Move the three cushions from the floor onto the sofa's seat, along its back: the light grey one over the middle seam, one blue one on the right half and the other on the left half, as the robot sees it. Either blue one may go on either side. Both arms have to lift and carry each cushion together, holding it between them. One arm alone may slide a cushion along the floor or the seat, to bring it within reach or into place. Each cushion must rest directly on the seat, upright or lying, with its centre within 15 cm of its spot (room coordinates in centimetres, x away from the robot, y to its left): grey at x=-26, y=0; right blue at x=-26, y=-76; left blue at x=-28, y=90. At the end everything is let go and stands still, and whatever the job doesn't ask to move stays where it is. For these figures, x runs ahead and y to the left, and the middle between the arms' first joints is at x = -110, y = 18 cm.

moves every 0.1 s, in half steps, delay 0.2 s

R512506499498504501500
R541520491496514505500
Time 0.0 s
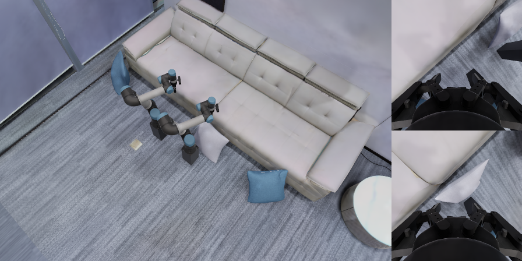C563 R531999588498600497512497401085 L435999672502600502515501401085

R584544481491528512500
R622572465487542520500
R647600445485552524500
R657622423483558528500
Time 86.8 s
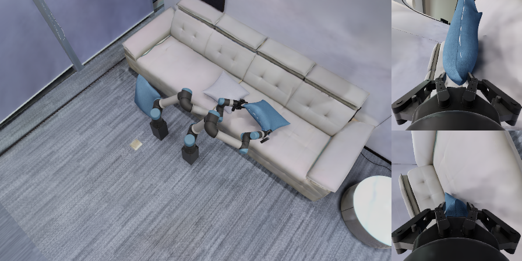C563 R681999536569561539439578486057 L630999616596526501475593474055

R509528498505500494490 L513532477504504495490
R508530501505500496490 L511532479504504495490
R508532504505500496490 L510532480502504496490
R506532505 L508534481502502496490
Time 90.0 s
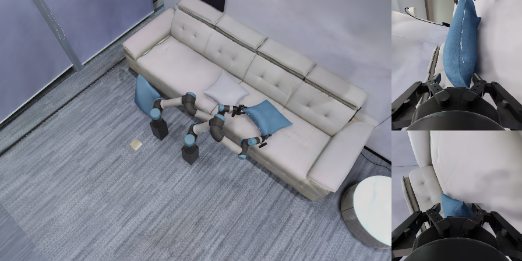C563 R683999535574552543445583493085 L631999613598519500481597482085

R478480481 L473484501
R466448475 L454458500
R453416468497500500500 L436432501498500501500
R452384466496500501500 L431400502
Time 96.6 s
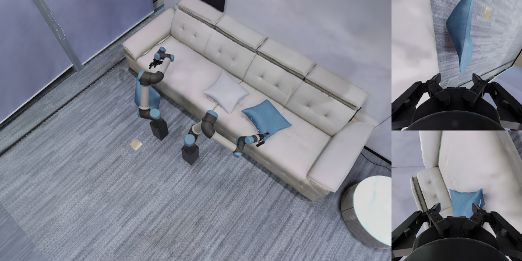C563 R671999528573553542445583491085 L348999770445577468454440435085

L350626446464486505500
L433558471484494502500
L484518492
L500504500
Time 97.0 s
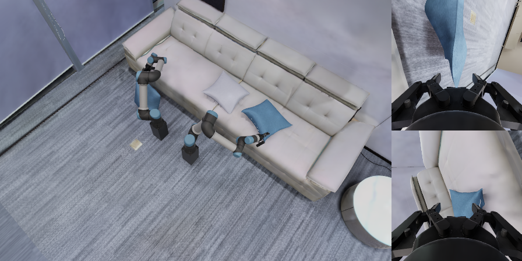C563 R671999528573553542445583491085 L327999763447569451460428443085

L500504500
L500504500
L500504500
hold
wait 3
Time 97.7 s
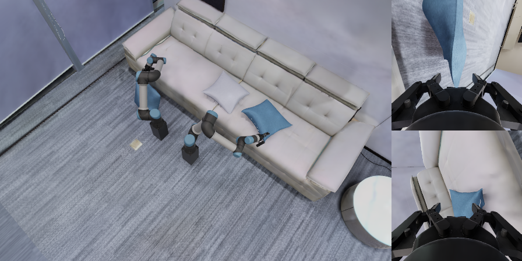C563 R671999528573553542445583491085 L327999763447569451460428443085

R503498508498500504500
R510490530496500508500
R519478564493500513500
R521462600489500518500
R517448631483500523500
R503436656479498526500
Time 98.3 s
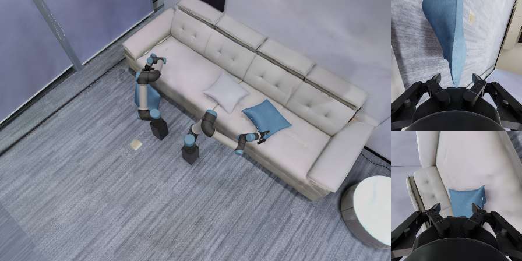C563 R674999537569560540439578488085 L327999763446569451460428443085

R484424673475498527500
R462412680471498525500
R439402677467498523500
R418398666466496518500
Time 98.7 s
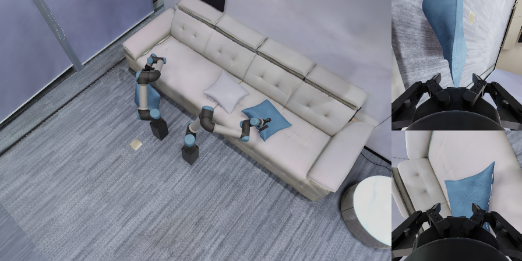C563 R672999566558576530427564477085 L327999763446569451460428443085

R405398648467496515500
R400402626469496511500
R406414602473498508500
R423432574479498506500
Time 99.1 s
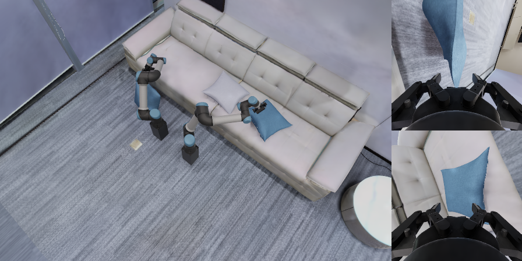C563 R656999593548587513421550463085 L327999763446569451460428443085

R448456544487498503500
R476478521493498500500
R493494508
R499498506
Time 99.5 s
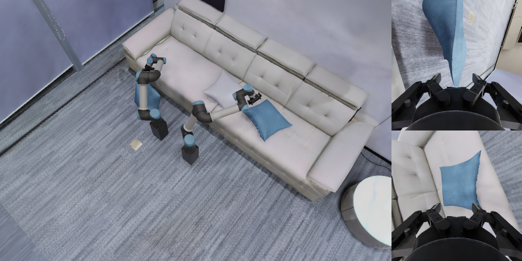C563 R646999602546589505421544458085 L327999763446569451460428443085

R499500506
R499502506
R499502506
hold
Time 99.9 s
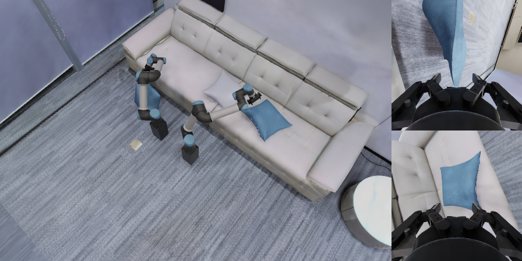C563 R646999602546588505421544458085 L327999763446569451460428443085

hold
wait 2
R497568542495500506500
R478714633479500521500
R476700624480500520500
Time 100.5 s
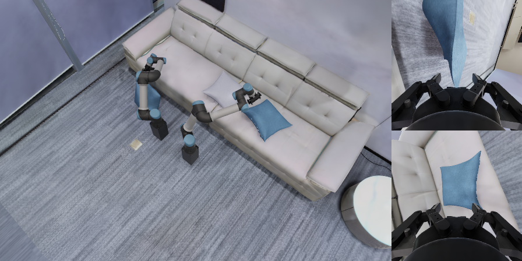C563 R646999604546589505420543457085 L327999763446569451460428443085

R442758655470500523500
R435710620474500515500
R442678602477498513500
R481548525492500503500
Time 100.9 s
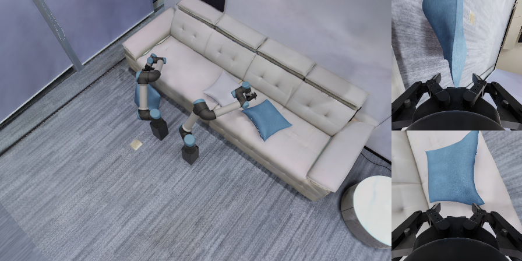C563 R637999632532594488416523451085 L327999763446569451460428443085

hold
hold
hold
hold
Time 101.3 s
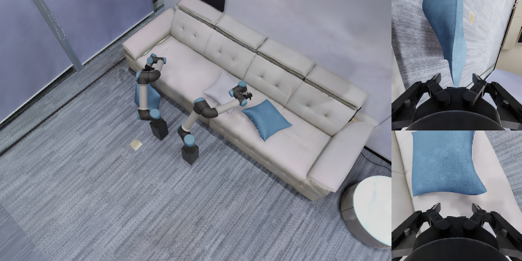C563 R635999635531594485415520451085 L327999763446569451460428443085

R502512499500500500460
R504524499500500500460
R504534499500498500461
R506536498500498500475
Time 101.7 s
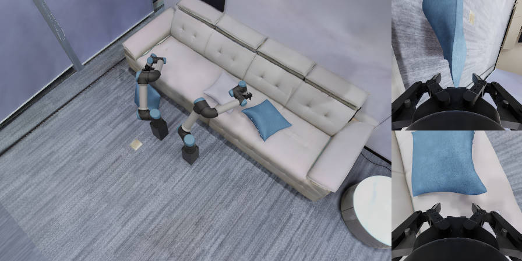C563 R635999635531594485415521451070 L327999763446569451460428443085

R505536496500500500489
R505536496
R505536496
R505536496
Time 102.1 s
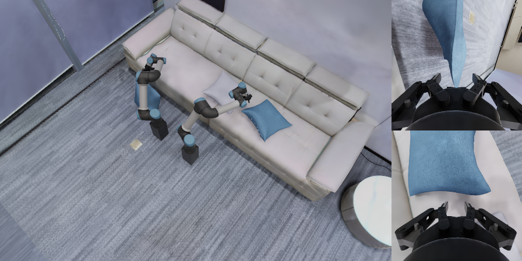C563 R635999635532594486416521450045 L327999763446569451460428443085

R506536495
R507534492500498500500
R508534491
R510536490
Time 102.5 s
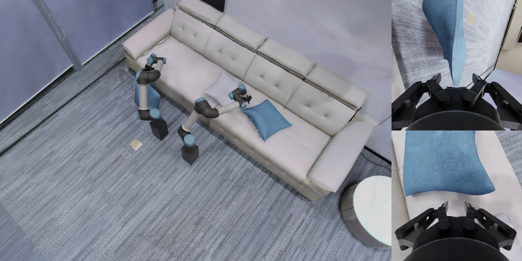C563 R636999635532594486416521450045 L327999763446569451460428443085

R510536493
R510536493
R510534493
R508532491
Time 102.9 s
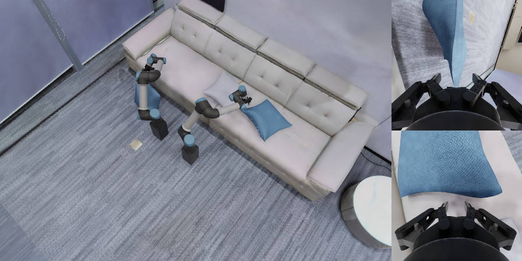C563 R638999634532594486416521450045 L327999763446569451460428443085

R513522485500498500500
R519512478
R525506473500496500500
R523506475
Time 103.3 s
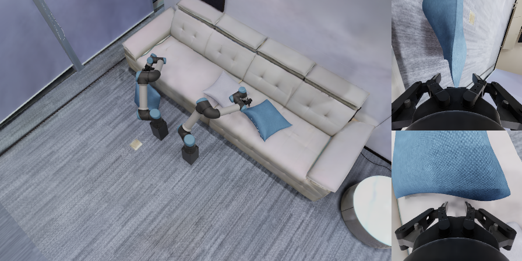C563 R640999632533594486417521449045 L327999763446569451460428443085

R526506475500496500500
R527506472
R529504473498498501500
R527504472500498500500
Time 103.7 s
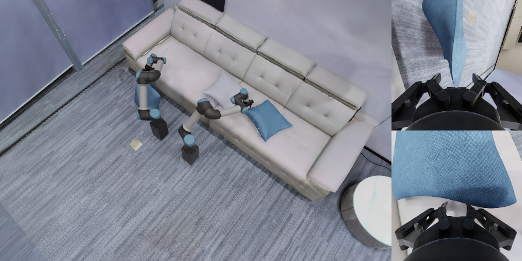C563 R644999628533594487418521447045 L327999763446569451460428443085

R528502474
R527502472500498500500
R528498471
R528500471500498500500
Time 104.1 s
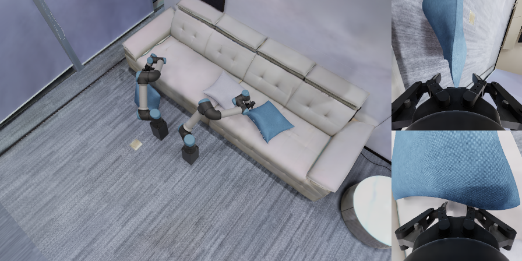C563 R648999624533594487419521446045 L327999763446569451460428443085

R528500471
R528500471500496500500
R528498471
R528498471
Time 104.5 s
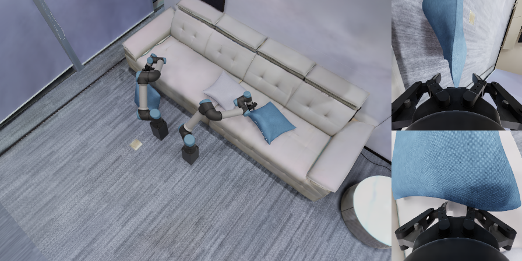C563 R652999620533594488420521444045 L327999763446569451460428443085

R529498473500498500500
R528500471
R529500473
R528500471500498500500
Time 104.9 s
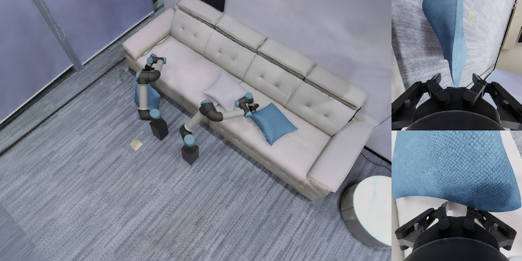C563 R656999616533594488421520442045 L327999763446569451460428443085

R528498471
R528498471
R529498473502498499500
R527500472
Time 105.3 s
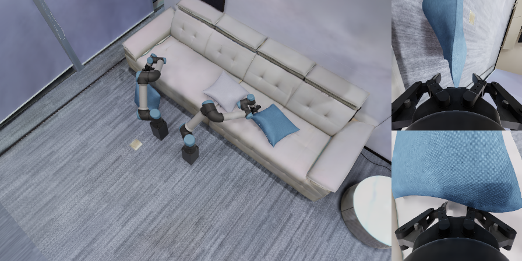C563 R661999612533594489421520442045 L327999763446569451460428443085

R527500472
R527500472500498500500
R528500471
R528500471500496500500
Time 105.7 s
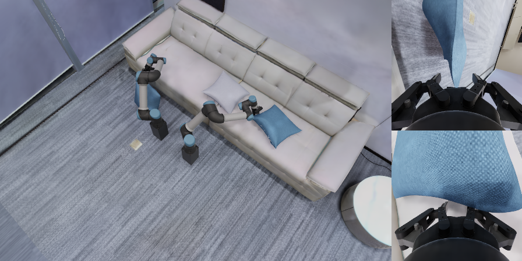C563 R665999608533594490422521441045 L327999763446569451460428443085

R528500471
R528500471
R528500471500498500500
R528500471
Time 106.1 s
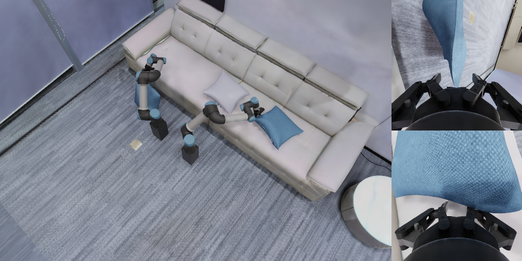C563 R669999604533594491424521439045 L327999763446569451460428443085

R527500472
R525500471500498500500
R528500471
R528498471500496500500
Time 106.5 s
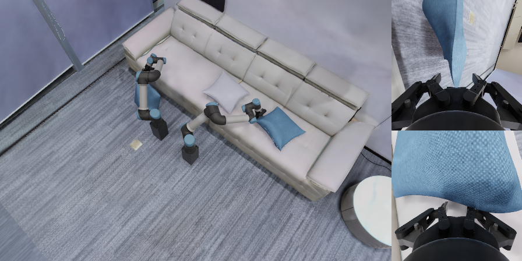C563 R673999600533594491424521438045 L327999763446569451460428443085

R528498471
R525500471
R527500469500498500500
R527500472
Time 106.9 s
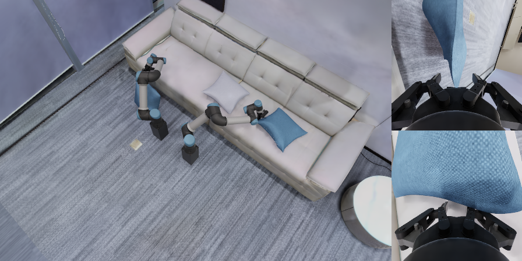C563 R678999596534594492426521436045 L327999763446569451460428443085

R506468491500498500540
R484438512500500500540
R478400517500500500539
R487382513499500498528
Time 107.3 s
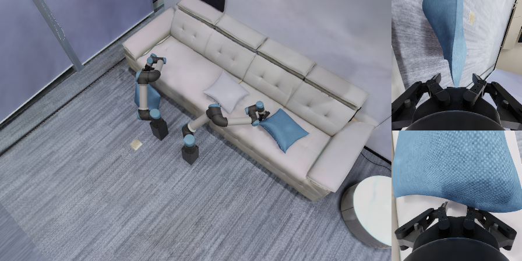C563 R679999594533594492426521435057 L327999763446569451460428443085

R493368508499500498517
R493368508499500498505
R495412506
R497456502
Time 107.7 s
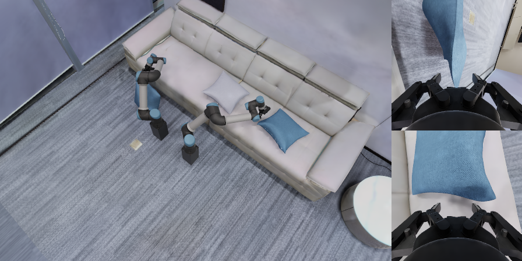C563 R677999596533594491426520435085 L327999763446569451460428443085

R498490501
R498490501
R498490501
R498494501
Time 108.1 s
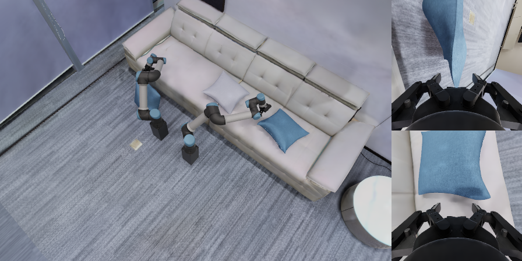C563 R677999596534594491426520435085 L327999763446569451460428443085

hold
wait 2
R484494522503500500500
R437482586508498501500
R366464670516496501500
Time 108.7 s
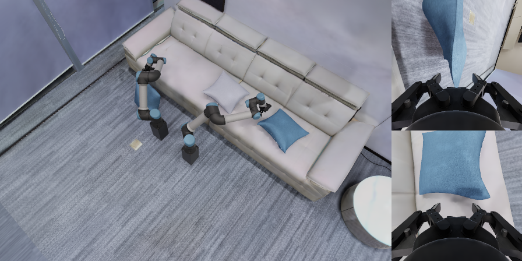C563 R676999597534594492427521435085 L327999763446569451460428443085

R282450742522494503500
R336464671517496502500
R286464681518494507500
R219460695523494510500
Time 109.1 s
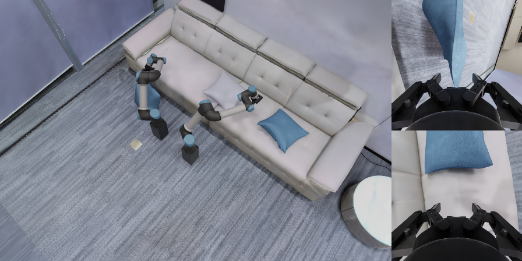C563 R646999631533594503428527436085 L327999763446569451460428443085

R247466670520494510500
R222470640520494513500
R177476618519492518500
R211480600517494515500
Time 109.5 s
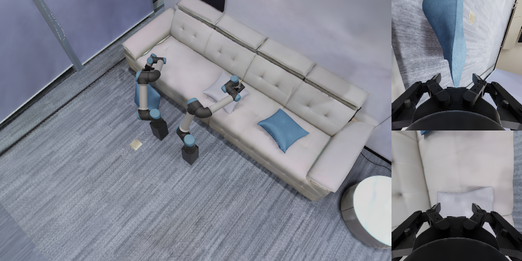C563 R606999658527595514428530437085 L327999763446569451460428443085

R225486559515494516500
R219492531513496517500
R251494524511496517500
R299498500508496514500
